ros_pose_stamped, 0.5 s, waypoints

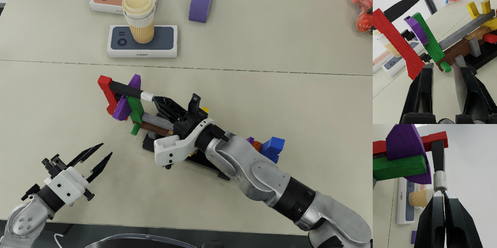R 326 72 179, 53 84 -9, 20 -2 98, 0. L 235 165 118, 84 -54 -10, -52 -73 -44, 18. Camera 62 -18 683, 41 6 -91, 14 -99 0
right_pose: {position: {x: 0.3259, y: 0.0717, z: 0.1785}, orientation: {x: 0.268, y: 0.689, z: 0.661, w: 0.127}}
right_gripper: {position: 0.0000}
left_pose: {position: {x: 0.2354, y: 0.1653, z: 0.1185}, orientation: {x: 0.646, y: -0.367, z: 0.668, w: 0.035}}
left_gripper: {position: 0.0184}

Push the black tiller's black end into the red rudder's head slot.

right_pose: {position: {x: 0.3259, y: 0.0717, z: 0.1786}, orientation: {x: 0.269, y: 0.689, z: 0.661, w: 0.127}}
left_pose: {position: {x: 0.2900, y: 0.1997, z: 0.1358}, orientation: {x: 0.691, y: -0.301, z: 0.632, w: 0.180}}
left_gripper: {position: 0.0000}
